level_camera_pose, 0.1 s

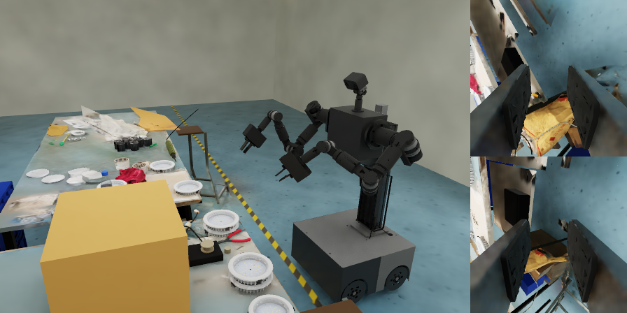R 56 757 2204, -62 71 -32, 61 70 38, 27. L 240 755 1754, -62 69 37, 62 72 -31, 26. Base. Head 0 34. Camera 828, 0 34 94, 100 0 0
R514689801438571468561570538027 L560689688438569537562572469026 B500500500 E500500

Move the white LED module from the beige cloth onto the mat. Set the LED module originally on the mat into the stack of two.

R514688802438571468562570534026 L559686691440570538560571463026 B500500499
